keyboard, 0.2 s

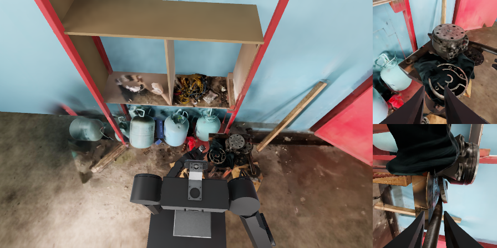R 418 1364 381, 0 20 98, 0 -98 20, 25. L 153 1227 478, 74 43 52, 58 0 -82, 25. Camera 1389, 2 87 49, 100 -2 0

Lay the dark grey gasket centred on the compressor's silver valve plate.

R> a2 f1 w13 x1 L> d1 s1
